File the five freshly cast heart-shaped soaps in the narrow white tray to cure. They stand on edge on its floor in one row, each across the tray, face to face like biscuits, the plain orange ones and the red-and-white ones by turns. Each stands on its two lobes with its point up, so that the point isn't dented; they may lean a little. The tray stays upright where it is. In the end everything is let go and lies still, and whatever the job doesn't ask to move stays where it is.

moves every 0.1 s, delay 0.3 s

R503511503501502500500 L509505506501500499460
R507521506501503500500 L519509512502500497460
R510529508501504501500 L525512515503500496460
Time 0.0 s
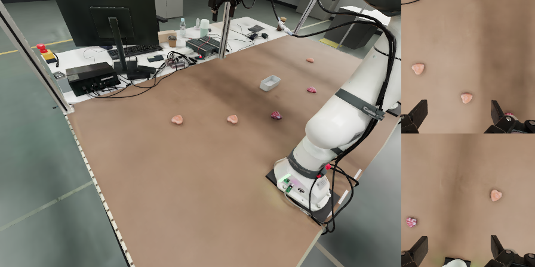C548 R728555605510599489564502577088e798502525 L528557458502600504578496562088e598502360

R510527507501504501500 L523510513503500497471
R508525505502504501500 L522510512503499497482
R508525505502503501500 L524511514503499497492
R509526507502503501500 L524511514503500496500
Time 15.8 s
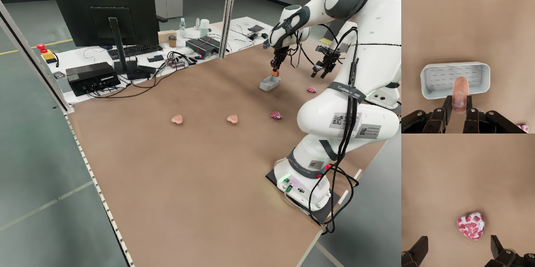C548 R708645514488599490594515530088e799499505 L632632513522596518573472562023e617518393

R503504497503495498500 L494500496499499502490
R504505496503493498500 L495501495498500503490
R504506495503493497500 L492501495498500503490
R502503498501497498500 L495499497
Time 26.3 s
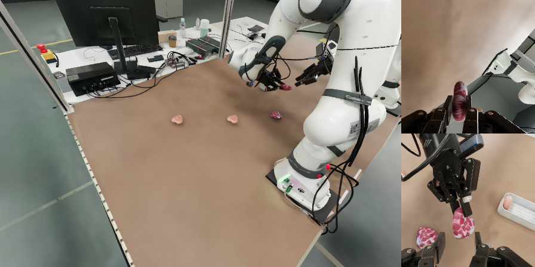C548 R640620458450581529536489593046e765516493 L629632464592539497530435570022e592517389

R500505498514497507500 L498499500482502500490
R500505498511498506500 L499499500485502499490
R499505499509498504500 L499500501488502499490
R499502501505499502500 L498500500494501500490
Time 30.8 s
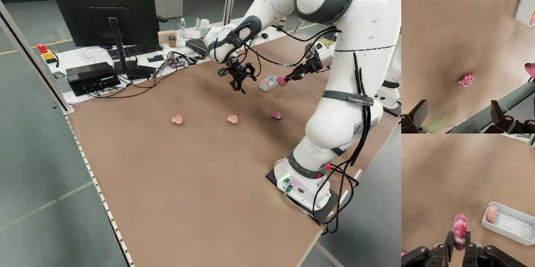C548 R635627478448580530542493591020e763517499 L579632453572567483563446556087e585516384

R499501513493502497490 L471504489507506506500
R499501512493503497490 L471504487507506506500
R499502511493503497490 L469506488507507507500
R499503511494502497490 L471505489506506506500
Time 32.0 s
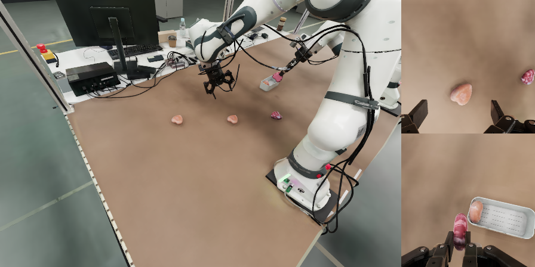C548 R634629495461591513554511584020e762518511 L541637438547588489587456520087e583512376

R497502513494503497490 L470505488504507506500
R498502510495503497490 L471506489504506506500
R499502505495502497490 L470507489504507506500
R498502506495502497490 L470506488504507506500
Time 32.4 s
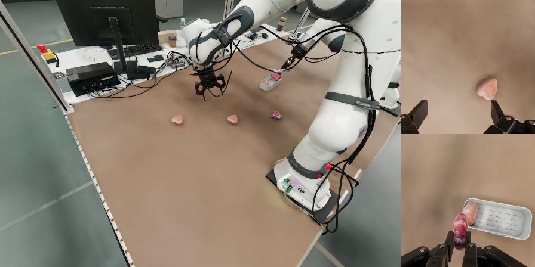C548 R633630501465593507558516580020e761519515 L528639433538592491593463508087e581512374

R498502508495503497490 L469506488503506506500
R498502505494503497490 L469507489503507506500
R498501504495502497490 L471507489503506505500
R498502506495502497490 L470507489503506505500
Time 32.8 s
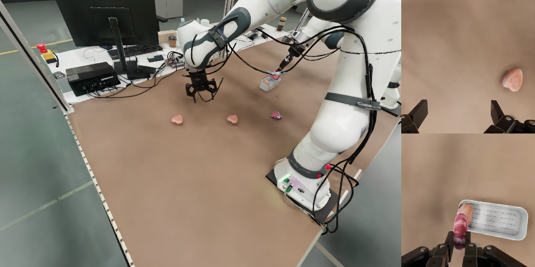C548 R632631504469595502562519576020e760521519 L516641428528596493596471497087e579512373

R498502505495503497490 L468506489503507506500
R499502505495502497490 L470507489502506506500
R499502506495502497490 L471508489502506506500
R498502506495502497490 L472507490502507506500
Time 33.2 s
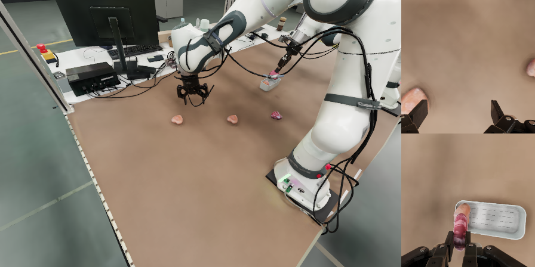C548 R632632507473596496566521572020e759522522 L504643423520598496597480486087e577513372

R498502505496502497490 L478506492502505505500
R498501504496502497490 L483505493501505504500
R498501504496502497490 L485505496501506505500
R498502506496502498490 L486505496501505505500
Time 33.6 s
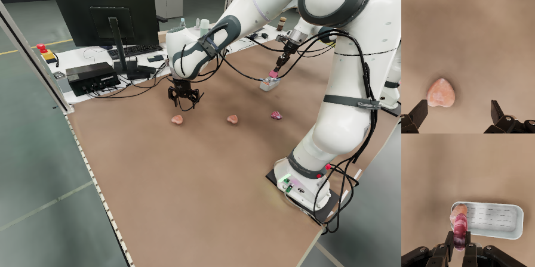C548 R632633510477597491569523569020e758524525 L492646419511599498597489477087e574515372

R499502503 L491504496501502503500
R499502500498500499490 L494504497501502502500
R499501500 L494504498
R499502503498501499490 L493505498500502502500
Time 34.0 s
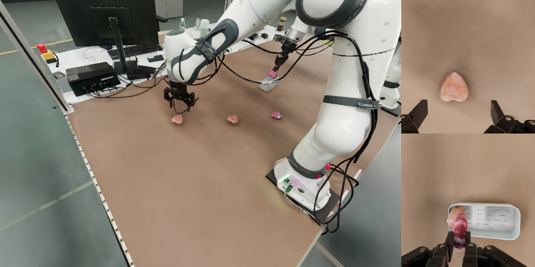C548 R631633512480597487572524566020e757526527 L486647417505600499595495470087e572515371

R499502502 L492505498500502502500
R499502501498501499490 L493504499501502502500
R499501501 L493505497501502501500
R499501501498501499490 L495504498
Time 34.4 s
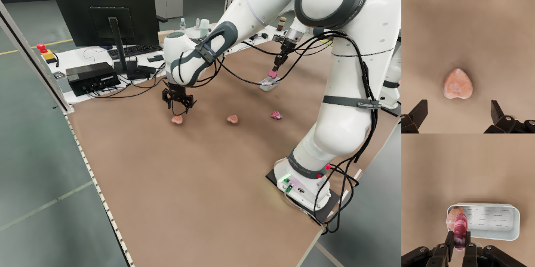C548 R631634513481597486573524565020e756527527 L484648416502600499595498468087e572516371

L498502501
L499501503
hold
hold
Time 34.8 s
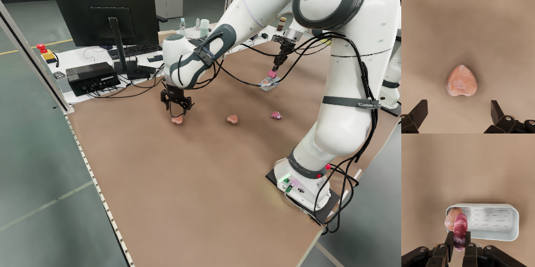C548 R631634514481597485574524563020e756528528 L482650414501600500594499466087e571516371

hold
hold
hold
hold
hold
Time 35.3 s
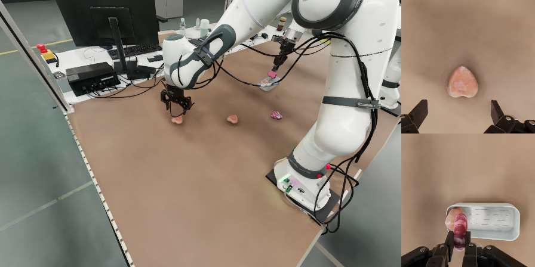C548 R631634513481597484574524563020e756528528 L482650415501600500594500466087e570517372

R499513501501499499490 L500513500
R499525501 L500527501
R498533501 L499533502
R498530502 L499527503
R499523502 L499516501
R499520500 L500514500
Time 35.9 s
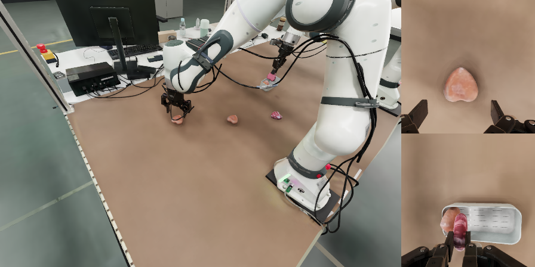C548 R631641513483597484573523564020e754531528 L482657415501600500594499466087e568519373

R498515499 L500512501500500501493
R497511500 L499508501500500501493
R497506501 L499502501500500501460
R498505500 L499500500500500500460
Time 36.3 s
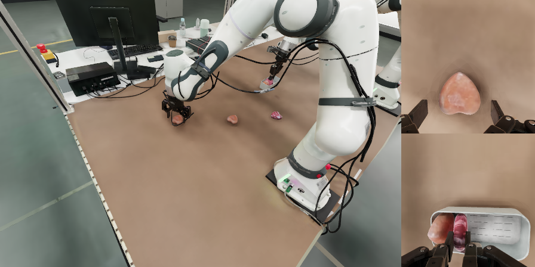C548 R631651513483597484573523564020e750536529 L482665415501600500594499466087e565523376

R499505500501500500514 L500500500500500500460
R500505500 L500500500500500500460
R501501501495500506500 L500500500500500500460
R501495502489500513496 L500499500500500500460
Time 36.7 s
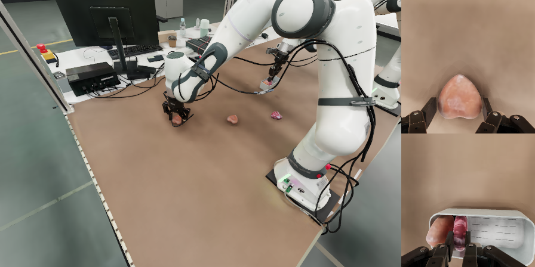C548 R630652513483597484573524564020e750537529 L482666415500600500594500466063e564524377

R502492502487500515500 L500493500500500500460
R501495498488500513500 L500487500
R493495489493500508515 L508480504501501499490
R492496490496500504515 L517479507502502498490
